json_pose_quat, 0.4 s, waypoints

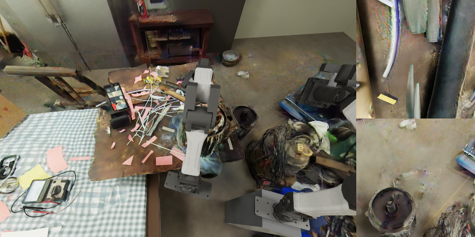R 424 -210 200, 75 -2 -66, -2 -100 0, 47. L 447 175 69, 36 -10 -93, 87 -34 37, 4. Camera -122 191 728, 51 15 -84, 27 -96 -1
{"right": {"position": [0.424, -0.210, 0.200], "rotation": [0.005, 0.910, -0.007, 0.415], "gripper": 0.047}, "left": {"position": [0.447, 0.175, 0.069], "rotation": [0.144, 0.809, 0.557, 0.121], "gripper": 0.004}}

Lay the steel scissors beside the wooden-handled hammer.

{"right": {"position": [0.365, -0.266, 0.212], "rotation": [0.042, 0.906, -0.088, 0.411], "gripper": 0.046}, "left": {"position": [0.462, 0.152, 0.021], "rotation": [0.155, 0.781, 0.593, 0.115], "gripper": 0.000}}
